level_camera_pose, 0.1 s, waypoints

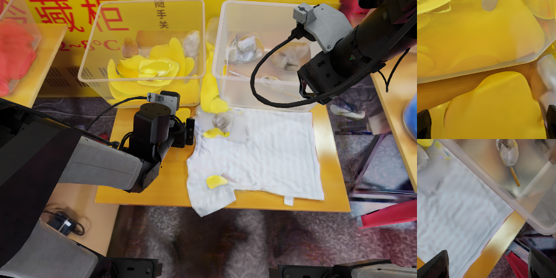R 193 331 282, -5 94 35, 81 -17 56, 64. L -104 533 332, 13 56 82, 99 0 -15, 90. Camera 551, -2 89 45, 100 2 0
R548583321495594535581483556064 L474633333513556582599500485090

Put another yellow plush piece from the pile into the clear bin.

R548583321495594534581484556065 L474635333514558580599500483091
